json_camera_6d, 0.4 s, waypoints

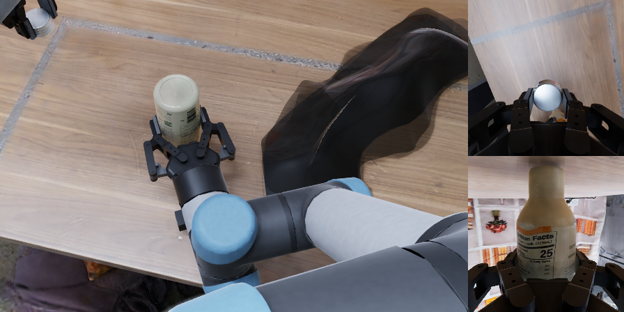R -89 -59 821, -31 -84 45, -95 26 -18, 63. L -267 -188 689, -1 48 88, 49 -76 42, 35. Camera 794, 0 -48 -88
{"right": {"position": [-0.089, -0.059, 0.821], "rotation": [-0.032, 0.486, 0.873, -0.950, 0.257, -0.178], "gripper": 0.063}, "left": {"position": [-0.267, -0.188, 0.689], "rotation": [-0.869, -0.436, 0.234, 0.495, -0.761, 0.419], "gripper": 0.035}}

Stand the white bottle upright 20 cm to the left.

{"right": {"position": [-0.135, -0.083, 0.806], "rotation": [-0.554, 0.608, 0.568, -0.717, -0.003, -0.697], "gripper": 0.040}, "left": {"position": [-0.267, -0.189, 0.689], "rotation": [-0.870, -0.435, 0.233, 0.493, -0.762, 0.420], "gripper": 0.015}}
